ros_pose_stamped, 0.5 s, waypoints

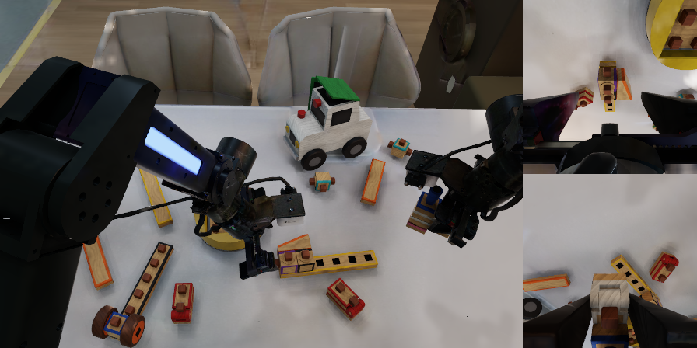R 316 -294 177, 16 20 -96, -79 62 0, 31. L 347 -27 93, -2 -49 -87, 100 -1 -1, 83. Camera 5 27 702, 64 -7 -76, -11 -99 0
right_pose: {position: {x: 0.3159, y: -0.2941, z: 0.1767}, orientation: {x: -0.435, y: 0.891, z: 0.056, w: 0.120}}
right_gripper: {position: 0.0313}
left_pose: {position: {x: 0.3475, y: -0.0268, z: 0.0933}, orientation: {x: 0.688, y: 0.680, z: -0.184, w: 0.173}}
left_gripper: {position: 0.0832}

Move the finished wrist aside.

right_pose: {position: {x: 0.3158, y: -0.2941, z: 0.1766}, orientation: {x: -0.435, y: 0.891, z: 0.056, w: 0.120}}
right_gripper: {position: 0.0000}
left_pose: {position: {x: 0.3566, y: -0.0719, z: 0.0403}, orientation: {x: 0.678, y: 0.687, z: -0.184, w: 0.184}}
left_gripper: {position: 0.0840}
